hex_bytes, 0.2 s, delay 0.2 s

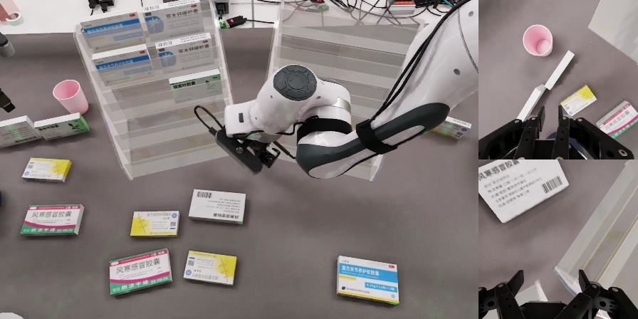R -14 745 474, -27 94 22, -74 -34 58, 88. L -584 609 534, -1 100 5, 76 4 -65, 26. Camera 799, -3 86 52, 100 4 0

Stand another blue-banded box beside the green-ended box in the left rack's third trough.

80080080080080080000078276B86B7E47F9913B58
